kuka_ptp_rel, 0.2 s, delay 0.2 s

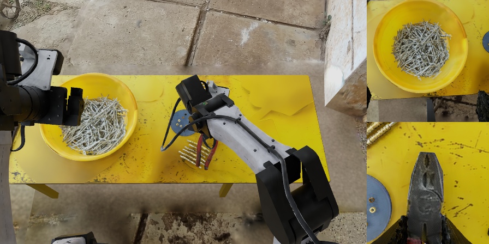R joints 34 109 77 -42 20 40, 372 -54 56, 39 -15 -91, -19 -98 8, 31. L joints 12 77 100 -85 7 11, 272 269 306, 48 -2 -88, -2 -100 1, 94. Camera 1 1 854, 42 3 -91, 8 -100 0

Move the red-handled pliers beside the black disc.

R: PTP_REL {A1 3.67, A2 0.27, A3 0.38, A4 0.18, A5 -0.62, A6 -1.24}
R: GRIP(0.0)
